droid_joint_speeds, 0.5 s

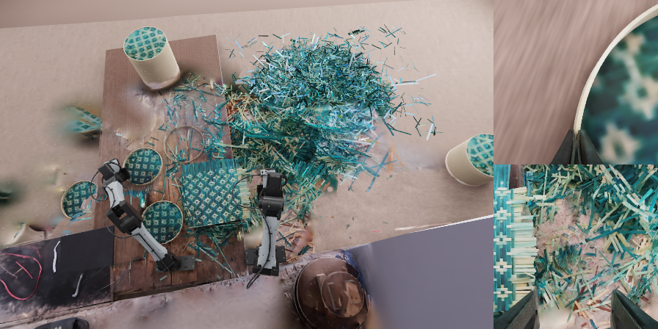R joints -12 76 98 -83 -7 -12, 274 -267 315, 50 2 -87, 4 -100 0, 49. L joints 32 140 111 -27 6 9, 516 537 24, 53 21 -82, 37 -93 0, 3. Camera -26 -201 1453, 34 1 -94, -8 -100 -5

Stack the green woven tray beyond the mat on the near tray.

[0.00, 0.00, 0.00, 0.00, 0.00, 0.00, 0.50, 0.03, -0.64, -0.41, -0.23, 0.02, 0.04, 1.00]
